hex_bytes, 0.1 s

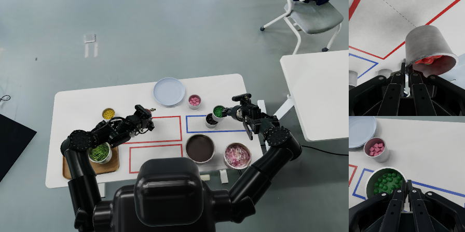R 260 1164 548, -27 81 52, 95 12 30, 7. L -152 1175 501, 31 81 50, -74 -12 66, 7. Camera 1313, -2 91 40, 100 2 0

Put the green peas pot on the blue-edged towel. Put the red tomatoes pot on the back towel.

7C48907DD7FA803813FFF7E375885081580081DFFF
